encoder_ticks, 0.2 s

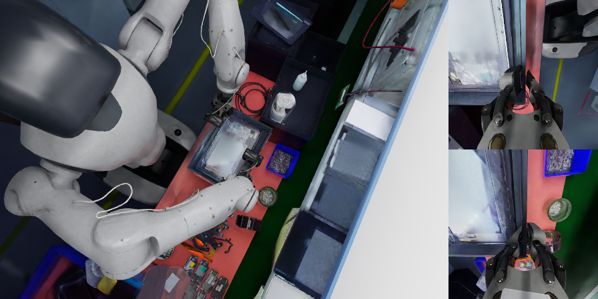R joints 30 -93 -47 -73 21 -27 35, 440 69 195, 1 31 -95, 100 -2 0, 6. L joints 106 41 -78 -134 36 -23 -2, 230 251 195, 0 -38 -93, -100 2 -1, 7. Camera 417 -51 1098, -11 21 -97, 88 47 0
2393,984,1508,1214,2288,1737,2444,6,3258,2517,1158,527,2455,1782,2021,7

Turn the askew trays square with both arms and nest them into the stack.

2387,980,1509,1226,2277,1719,2437,0,3249,2517,1172,510,2440,1796,2011,0
